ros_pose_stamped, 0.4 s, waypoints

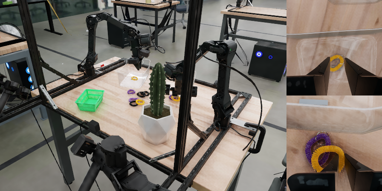R 106 -174 13, 38 18 -91, 44 -90 1, 9. L 170 171 94, 5 -16 -99, -95 -31 0, 23. Camera -941 -711 695, 69 53 -50, 61 -80 0
right_pose: {position: {x: 0.1064, y: -0.1739, z: 0.0129}, orientation: {x: -0.950, y: -0.224, z: -0.212, w: 0.044}}
right_gripper: {position: 0.0091}
left_pose: {position: {x: 0.1702, y: 0.1711, z: 0.0939}, orientation: {x: 0.808, y: -0.584, z: 0.066, w: 0.048}}
left_gripper: {position: 0.0227}

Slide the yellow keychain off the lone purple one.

right_pose: {position: {x: 0.1008, y: -0.1742, z: 0.0327}, orientation: {x: -0.950, y: -0.223, z: -0.212, w: 0.045}}
right_gripper: {position: 0.0043}
left_pose: {position: {x: 0.1702, y: 0.1712, z: 0.0939}, orientation: {x: 0.808, y: -0.584, z: 0.067, w: 0.048}}
left_gripper: {position: 0.0237}
